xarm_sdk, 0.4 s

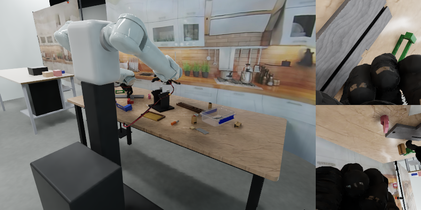R 590 84 166, -26 62 -74, -85 -50 -13, 94, tips -55 -94 190, -53 -216 186, 6 -121 123, 17 -127 123, 27 -118 106. L 535 409 19, -22 31 -92, 83 56 -1, 79, tips -37 94 197, -34 187 201, 3 115 136, 20 117 137, 33 114 113. Camera -528 -766 485, 75 57 -34, 60 -80 0
right.set_servo_cartesian([590.2, 84.5, 166.2, -170.4, 41.3, -53.1])
right.set_gripper_position(850)
right.move_thumb(-55.0, -93.9, 190.4)
right.move_index(-53.4, -216.0, 186.4)
right.move_middle(5.6, -121.1, 123.5)
right.move_ring(17.4, -126.6, 123.3)
right.move_little(27.3, -118.5, 105.6)
left.set_servo_cartesian([535.3, 409.1, 19.5, -179.5, -22.7, 124.1])
left.set_gripper_position(717)
left.move_thumb(-36.6, 93.9, 197.0)
left.move_index(-33.8, 187.2, 200.6)
left.move_middle(3.1, 114.8, 136.0)
left.move_ring(20.3, 117.0, 137.0)
left.move_little(33.5, 113.8, 112.7)

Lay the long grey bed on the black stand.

right.set_servo_cartesian([590.3, 84.4, 166.4, -170.4, 41.4, -53.1])
left.set_servo_cartesian([540.9, 400.6, 17.6, -179.2, -22.4, 123.7])
left.set_gripper_position(600)
left.move_thumb(-30.0, 97.8, 198.3)
left.move_index(-28.8, 181.7, 201.9)
